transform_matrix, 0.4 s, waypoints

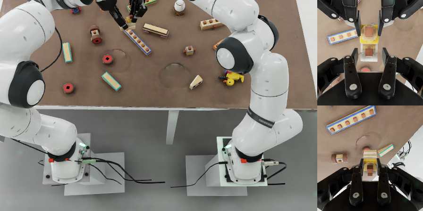R 491 95 215, -36 34 -87, -90 -37 23, 31. L 469 136 204, -7 -37 -93, -90 -39 22, 50. Camera -275 -21 1153, 36 0 -93, 1 -100 0
right matrix: 0.247 -0.899 -0.361 0.491 -0.861 -0.374 0.344 0.095 -0.445 0.226 -0.867 0.215; gripper: 0.031
left matrix: 0.440 -0.895 -0.071 0.469 -0.846 -0.386 -0.367 0.136 0.302 0.221 -0.927 0.204; gripper: 0.050

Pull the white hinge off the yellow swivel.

right matrix: 0.246 -0.900 -0.361 0.491 -0.861 -0.374 0.344 0.095 -0.445 0.226 -0.867 0.215; gripper: 0.000
left matrix: 0.417 -0.905 -0.081 0.474 -0.854 -0.360 -0.375 0.130 0.310 0.226 -0.924 0.199; gripper: 0.046
